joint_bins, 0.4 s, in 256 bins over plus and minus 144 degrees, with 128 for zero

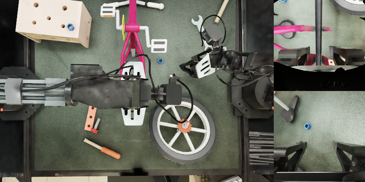R joints -21 -19 61 -6 15 49, 107 -186 64, 19 51 -84, 48 -79 -38, 57. L joints -2 20 -18 2 89 0, -2 19 187, -1 0 -100, -100 0 1, 37. Camera -4 5 704, 1 -1 -100, -1 -100 1

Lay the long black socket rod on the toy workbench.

128 128 128 128 128 128 252 128 128 128 128 128 128 70
